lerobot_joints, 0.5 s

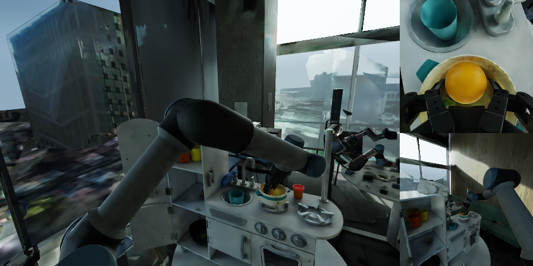R joints -204 -42 70 -112 -69 -105, 766 -97 68, 6 36 -93, 98 -18 0, 60. Camera -84 -367 585, 77 60 -24, 60 -80 -7
{"j1.pos": -203.9, "j2.pos": -42.2, "j3.pos": 70.1, "j4.pos": -112.3, "j5.pos": -69.2, "j6.pos": -104.8, "grip.pos": 71}

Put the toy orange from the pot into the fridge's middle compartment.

{"j1.pos": -204.6, "j2.pos": -42.3, "j3.pos": 71.5, "j4.pos": -114.6, "j5.pos": -66.6, "j6.pos": -101.2, "grip.pos": 71}
